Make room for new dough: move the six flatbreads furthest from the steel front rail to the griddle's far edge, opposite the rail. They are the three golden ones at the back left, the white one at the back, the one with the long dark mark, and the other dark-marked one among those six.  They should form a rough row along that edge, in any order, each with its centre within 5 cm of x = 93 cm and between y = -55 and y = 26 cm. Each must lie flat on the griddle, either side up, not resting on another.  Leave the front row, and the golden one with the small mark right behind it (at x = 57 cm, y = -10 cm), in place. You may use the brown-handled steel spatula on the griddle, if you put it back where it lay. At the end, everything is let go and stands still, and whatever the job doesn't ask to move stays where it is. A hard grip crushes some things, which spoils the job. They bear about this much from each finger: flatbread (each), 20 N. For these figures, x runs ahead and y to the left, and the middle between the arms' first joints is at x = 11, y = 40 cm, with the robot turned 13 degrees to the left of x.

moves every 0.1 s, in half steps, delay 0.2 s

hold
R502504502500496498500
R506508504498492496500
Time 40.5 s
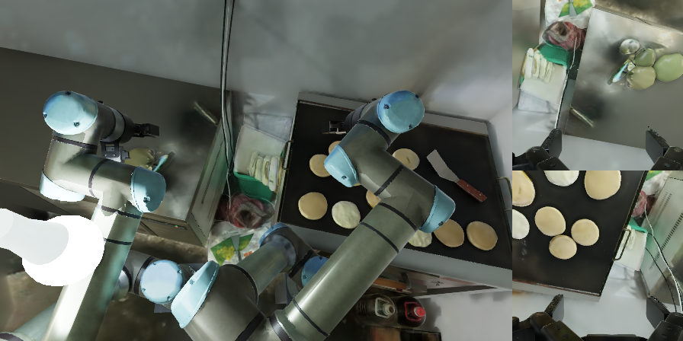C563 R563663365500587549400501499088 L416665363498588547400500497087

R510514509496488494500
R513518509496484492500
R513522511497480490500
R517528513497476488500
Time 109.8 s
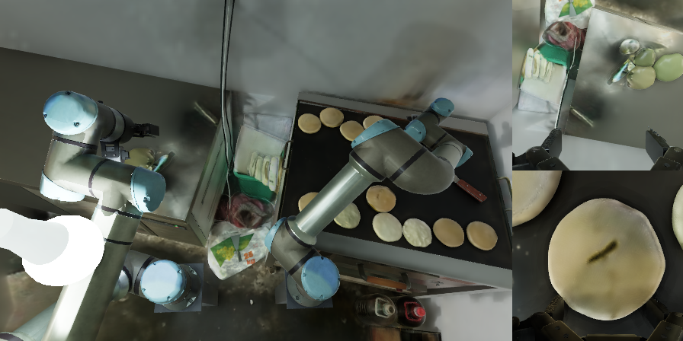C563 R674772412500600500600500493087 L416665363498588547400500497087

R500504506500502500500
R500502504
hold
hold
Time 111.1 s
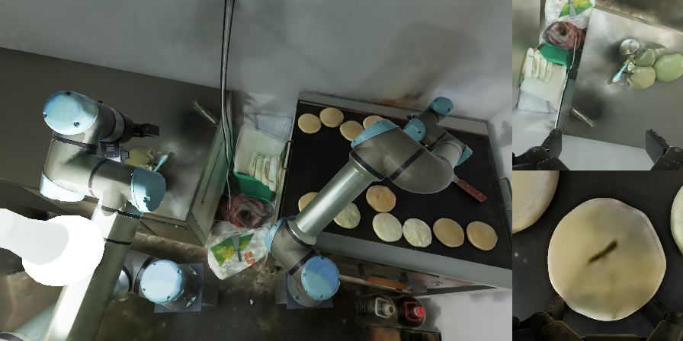C563 R674773414500600500600500490087 L416665363498588547400500497087

R503500512500504500500
R502500508
R500500504
R500498502
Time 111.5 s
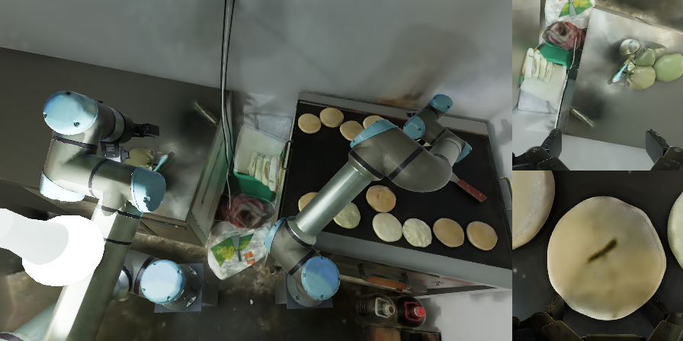C563 R674773417500600500599500488087 L416665363498588547400500497087

R500496502
R500484498
R500472496
R500464494
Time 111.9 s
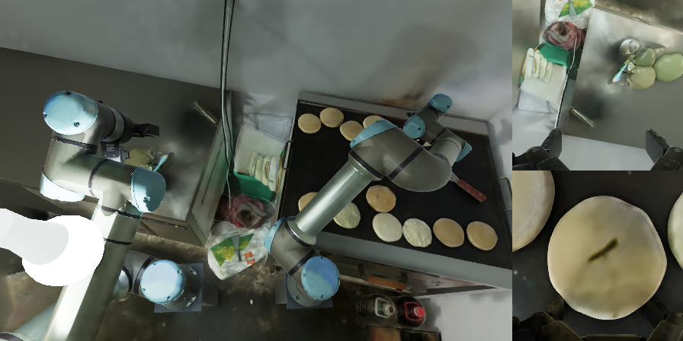C563 R674773417500600499599500487087 L416665363498588547400500497087

R500468494
R500480496
R502490498
R502496500
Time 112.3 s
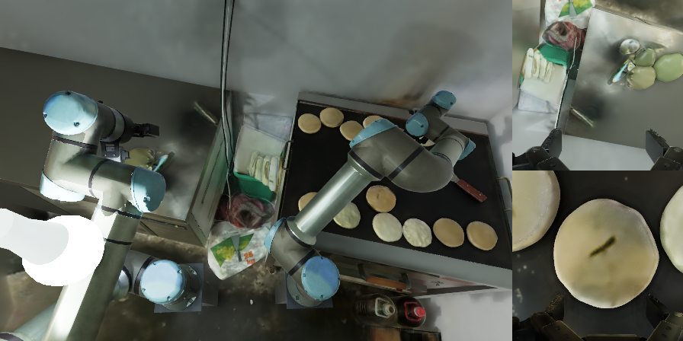C563 R674768417500600499599500487087 L416665363498588547400500497087

hold
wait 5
R492476492
R474418472500504500500
R445348445500508500500
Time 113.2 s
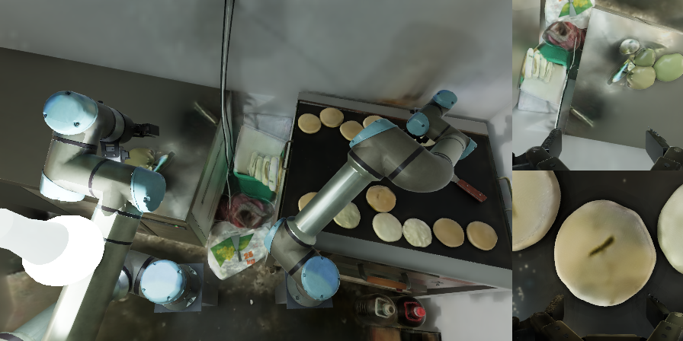C563 R674766417500600500599500487087 L416665363498588547400500497087

R419304419500512500500
R401300406500512500500
R403334410500510500500
R430392436500506502500
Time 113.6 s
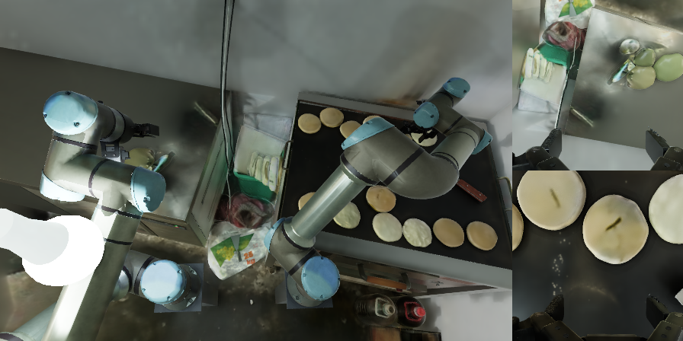C563 R666744408500600500599500483087 L416665363498588547400500497087

R468456470
R492492492
R498504500
R500504500
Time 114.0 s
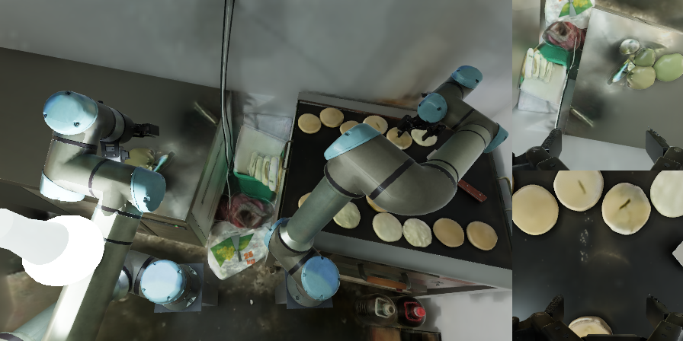C563 R653720396500600500598500479087 L416665363498588547400500497087

R498504500
R500504500
R500504500
hold
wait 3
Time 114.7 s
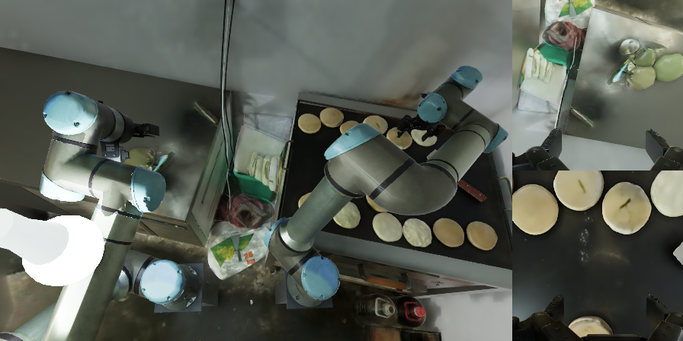C563 R653720396499600500598501479087 L416665363498588547400500497087

hold
hold
hold
hold
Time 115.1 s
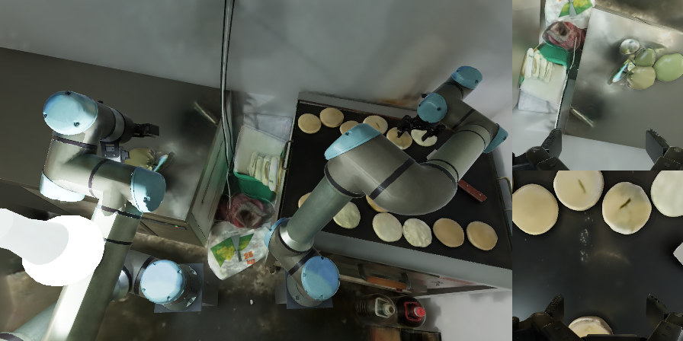C563 R653720396499600500598501479087 L416665363498588547400500497087

hold
hold
hold
hold
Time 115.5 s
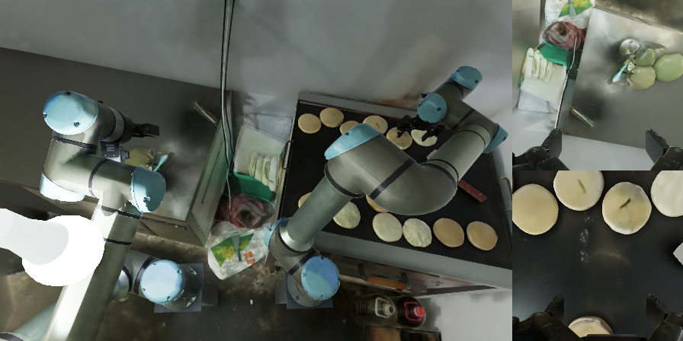C563 R653720396499600500598501479087 L416665363498588547400500497087

hold
hold
hold
hold
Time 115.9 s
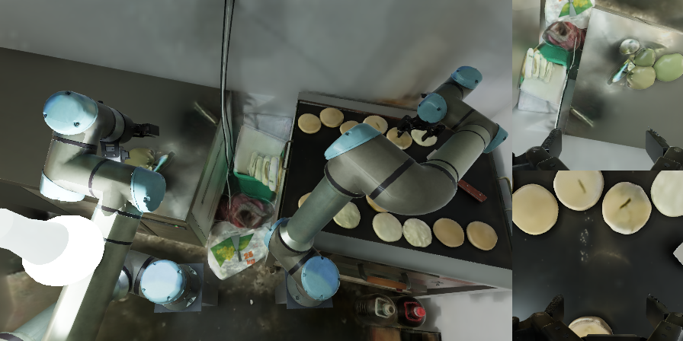C563 R653720396499600500598501479087 L416665363498588547400500497087

done
